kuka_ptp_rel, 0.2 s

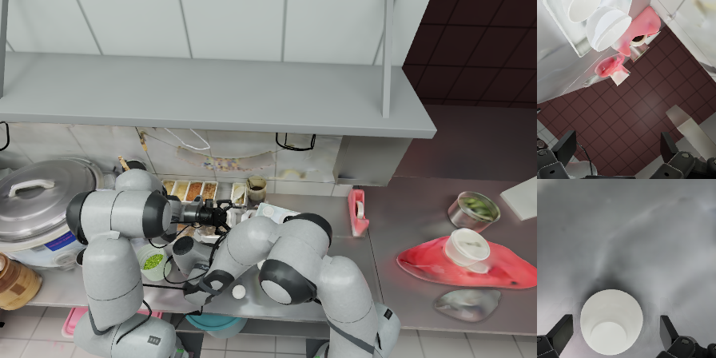R joints 49 30 15 -120 -14 148 104, 247 210 17, -1 -2 -100, -51 -86 3, 88. L joints -9 24 14 -133 -87 85 19, 461 67 199, -1 -100 -3, 73 -3 68, 88. Camera -130 -54 1144, 65 1 -76, 4 -100 2

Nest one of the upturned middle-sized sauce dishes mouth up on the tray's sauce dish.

R: PTP_REL {A1 0.13, A2 -0.11, A3 -0.07, A4 -0.04, A5 0.02, A6 -0.10, A7 0.30}
R: GRIP(87.7)
L: GRIP(88.4)
